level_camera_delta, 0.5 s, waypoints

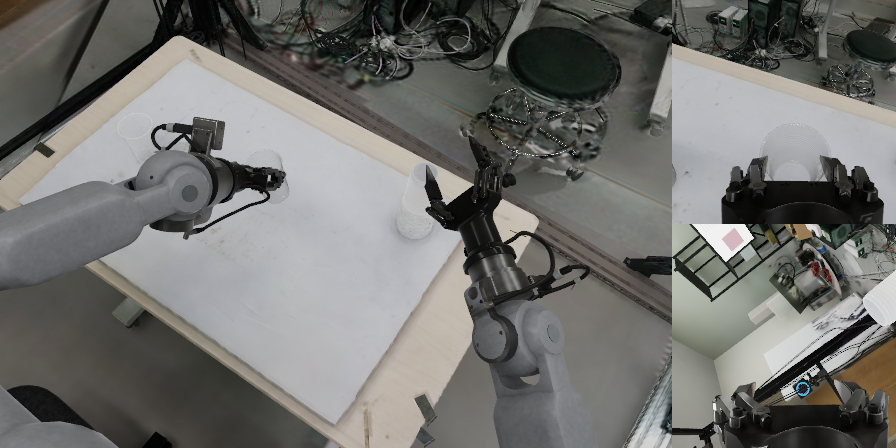R 168 681 546, -22 -6 97, -56 82 -8, 87. L -122 840 628, 32 72 62, 94 -16 -31, 59. Camera 1004, 0 85 53, 100 0 0

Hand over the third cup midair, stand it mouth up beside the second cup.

R500500500500500500501 L441550503495493519498
